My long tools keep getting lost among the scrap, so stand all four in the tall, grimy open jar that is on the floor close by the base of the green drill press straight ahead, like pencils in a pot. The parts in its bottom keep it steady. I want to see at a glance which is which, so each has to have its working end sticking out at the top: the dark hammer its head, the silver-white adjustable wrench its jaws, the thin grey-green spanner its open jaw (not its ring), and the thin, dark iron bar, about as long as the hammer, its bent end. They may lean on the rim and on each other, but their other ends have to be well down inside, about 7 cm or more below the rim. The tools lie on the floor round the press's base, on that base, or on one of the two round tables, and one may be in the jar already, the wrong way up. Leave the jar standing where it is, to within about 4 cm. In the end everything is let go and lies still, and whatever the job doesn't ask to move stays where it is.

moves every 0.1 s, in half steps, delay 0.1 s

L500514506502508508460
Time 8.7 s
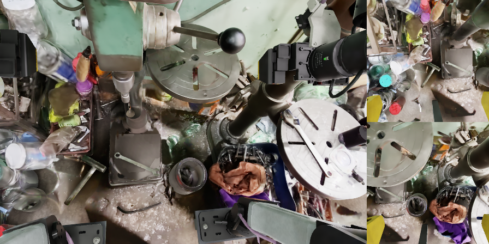C564 R566581318496588547599498512094 L436583305497589546599498511094

L497526514503516518460
L506550506501524520473
L514558501501528522493
L518562495499528522500
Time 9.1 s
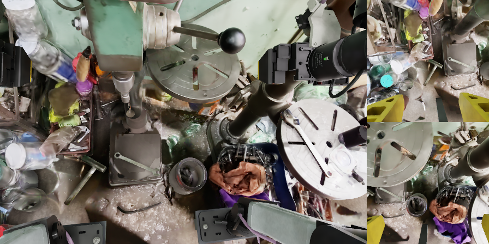C564 R566581318496588547599498512094 L437591305497591542600501504050

L512536501503522518500
L510538502503522518500
L510546502503522518500
L518564493499526518500
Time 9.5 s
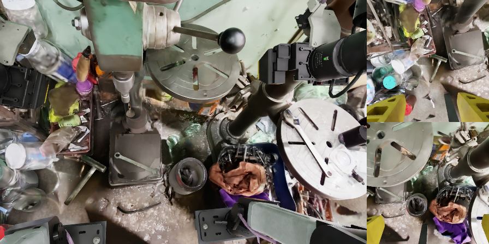C564 R566581318496588547599498512094 L440601303496592539599508492049

L512542499501520514500
L510540500503520514500
L512546501505522516500
L518566493501526518500
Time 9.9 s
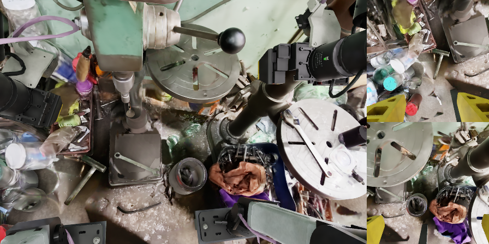C564 R566581318496588547599498512094 L443612300495593535597512481049

L512544497501520514500
L510540500503520514500
L512546503505522514500
L520566493501526516500
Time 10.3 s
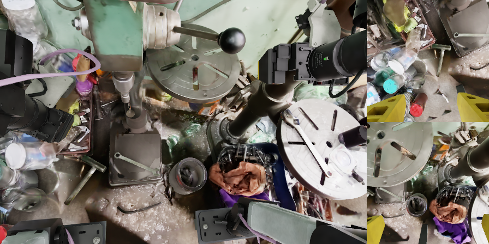C564 R566581318496588547599498512094 L446621298494594533594516471049

L514546497501520514500
L512542501503520514500
L514546501505522514500
L519566489501526516500
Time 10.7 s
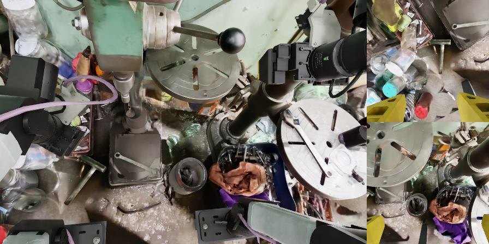C564 R566581318496588547599498512094 L450633295492595530589520458049

L512546495501518512500
L514542499503520512500
L518546501505522512500
L525564489499526514500
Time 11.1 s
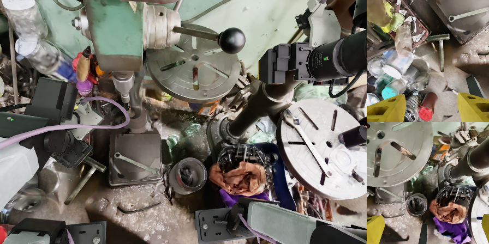C564 R566581318496588547599498512094 L453642291491595529582524448049

L527570483495528516500
L531568487497530516500
L528560491499528514500
L530560491497530516500
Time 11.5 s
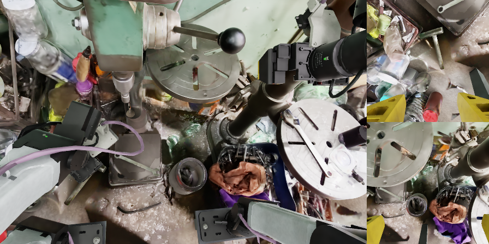C564 R566581318496588547599498512094 L459655286489596524571525434049

L532560494495530518500
L528548495497526514500
L530550497495528516500
L536552502495532518500
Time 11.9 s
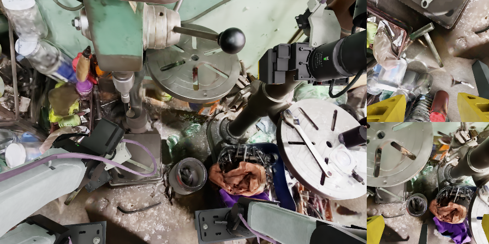C564 R566581318496588547599498512094 L464664283486597520558525422049

L546564502489538521500
L550564506489540521500
L557560521493540520500
L563558529495540518500
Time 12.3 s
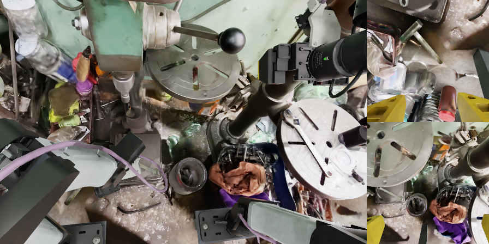C564 R566581318496588547599498512094 L470676280478596514536521409049

L543540526497528512500
L539542522497528514500
L537548516493532516500
L529544511493528516500
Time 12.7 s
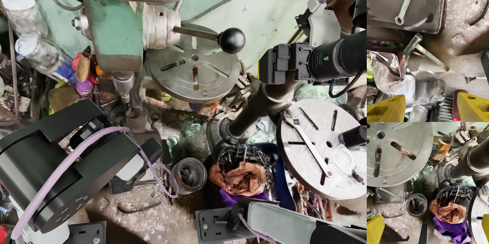C564 R566581318496588547599498512094 L479685283474595515520520404049

L532550510491530516500
L531554514491532518500
L525546513493528516500
L525552511489534515500
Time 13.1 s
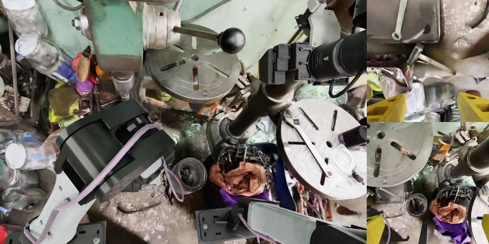C564 R566581318496588547599498512094 L485694285470594514504516401049

L521556513487538517500
L517548513487532515500
L513554519487528513500
L507554528487524513500
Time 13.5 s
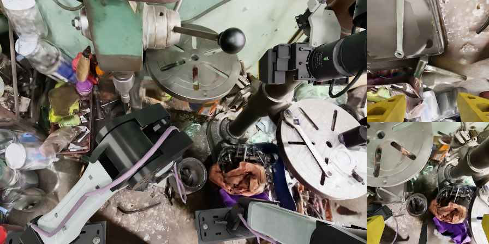C564 R566581318496588547599498512094 L490702287468594515490512401049

L508566536485524513500
L502570542485522511500
L492566546484520509500
L488560545484520509500
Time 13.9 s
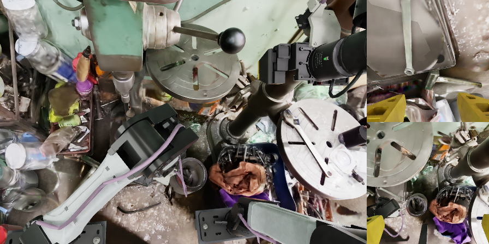C564 R566581318496588547599498512094 L495713295468594514478507403049

L488546531486518507500
L489542515488516507500
L490540502488512507500
L490544500490510506500
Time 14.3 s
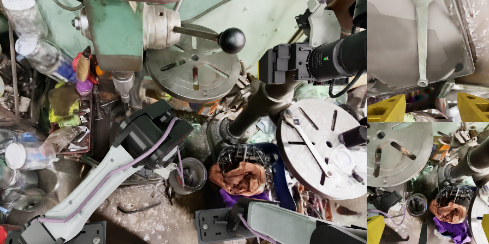C564 R566581318496588547599498512094 L496720302469594514471504404049

L488540497490506506500
L486532497492504504500
L488528497492504504500
L490526498492504504500
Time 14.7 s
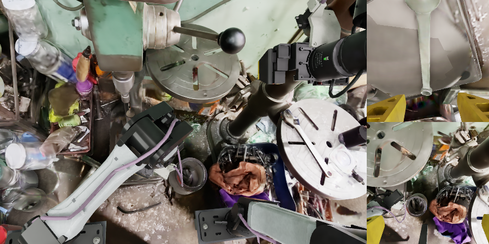C564 R566581318496588547599498512094 L497725303469594514468503405049

L490526496492502504500
L490526494492502504500
L488524493492502504500
L486520491492502504500
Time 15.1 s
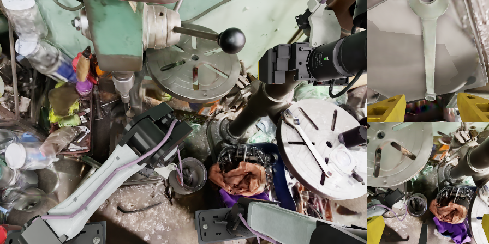C564 R566581318496588547599498512094 L497728305469594514467503406049

L485514489492500504500
L485512487492500504500
L485510487492500504500
L485510487492500504500
L485510487492500504500
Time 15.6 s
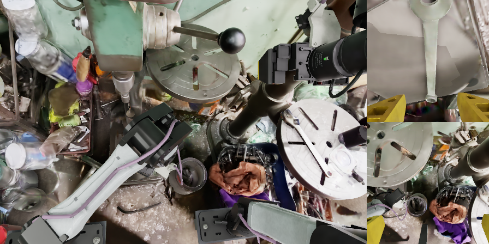C564 R566581318496588547599498512094 L497729305469594514466503406049

L486510489494500504500
L488506489494500504500
L494502492
L498500496
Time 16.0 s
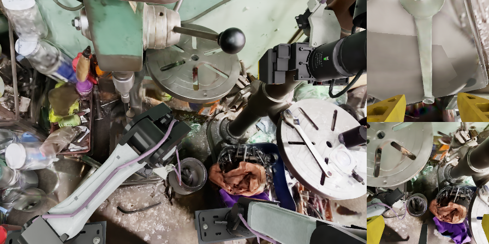C564 R566581318496588547599498512094 L496730304468594512466500406049

hold
hold
hold
hold
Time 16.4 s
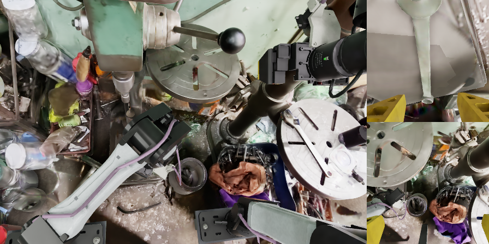C564 R566581318496588547599498512094 L496730304467594511466499406049

L498528506
L497558516
L497562514
L496550508
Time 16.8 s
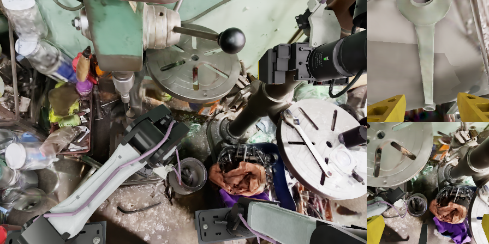C564 R566581318496588547599498512094 L495735305467594510466499406049

L502528504
L512518511
L511514513506500496500
L510514510
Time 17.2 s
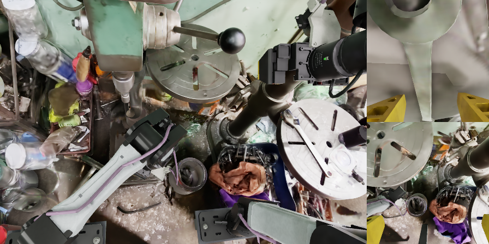C564 R566581318496588547599498512094 L494741304466594509467497406049

L508512506
L508510506
L506510506504500498460
L508510506504500496460
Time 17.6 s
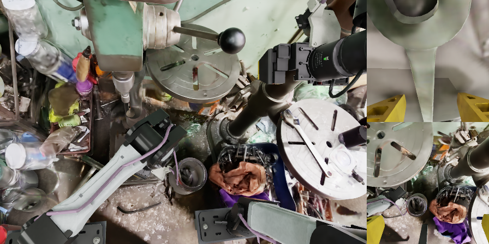C564 R566581318496588547599498512094 L495742305466594510466498406039

L502510500502500498471
L498510496500500498486
L498510496500500498486
L498510496500500498486
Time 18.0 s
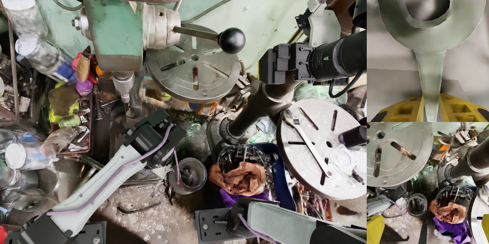C564 R566581318496588547599498512094 L495742306467594511466499406014

L500498494
L498486494500502500490
L501460484494504496490
L505432474490508490490
L518400457485512481490
L540378456485514471490
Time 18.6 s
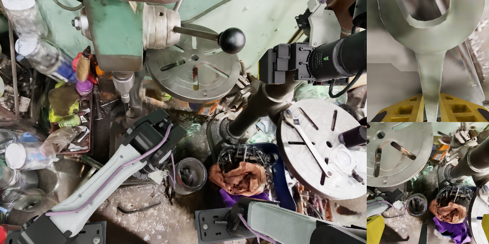C564 R566581318496588547599498512094 L491739298466594503465491407014

L582378462488518459490
L610390461488520453490
L632400462488524449490
L636402463487524447490
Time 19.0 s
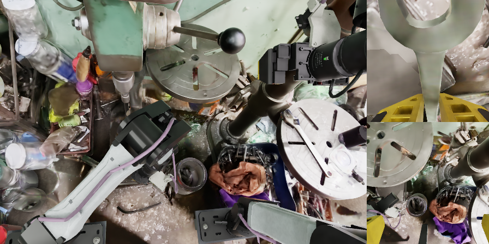C564 R566581318496588547599498512094 L498722290480598496457488411014

L632398470485520445490
L625394478485518445490
L621390478483516445490
L617388476483516445490
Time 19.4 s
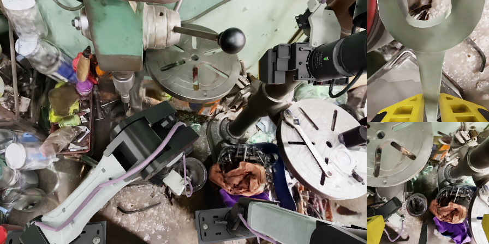C564 R566581318496588547599498512094 L513710286500600492447493415014

L613386475485518445490
L609386479487518445490
L609388481487518445490
L609388481487518443490
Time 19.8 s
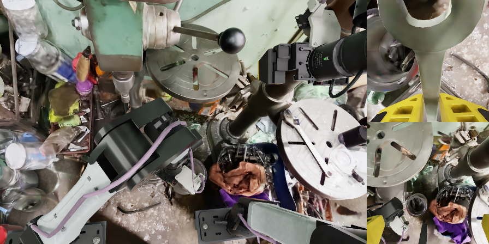C564 R566581318496588547599498512094 L529695284525595483441501419015

L605404481489518445490
L599416483491518447490
L589428486492516454490
L582434492494514456490
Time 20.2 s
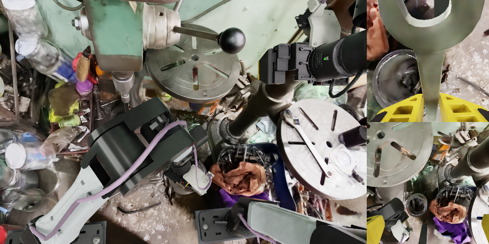C564 R566581318496588547599498512094 L538688281539588473437505423015

L570440499498510462490
L564450497498510466490
L558460497497510470490
L558466497497510470490
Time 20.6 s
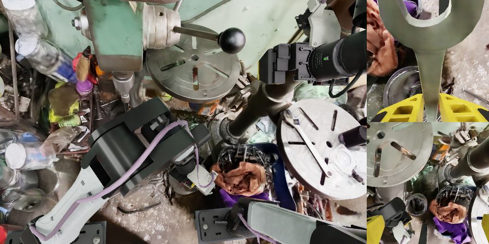C564 R566581318496588547599498512094 L542685280546583469436508424015

L556474495497510470490
L553480489495510472490
L549482486495510474490
L547478490497510476490
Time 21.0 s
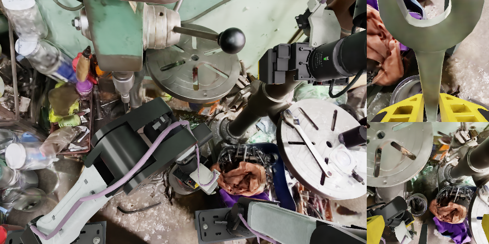C564 R566581318496588547599498512094 L546684280552578466435510425015

L542474496501508478490
L538472498503508480490
L534472498503506482490
L532474498503506482490
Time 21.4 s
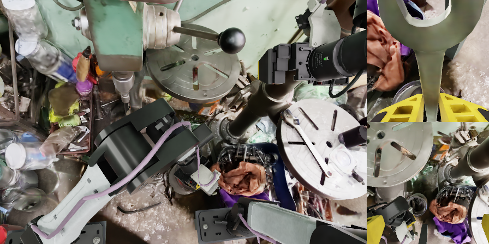C564 R566581318496588547599498512094 L548684279553577464434511425015

L532474498501506482490
L528476499501506484490
L522480501503504488490
L514486503502502494490
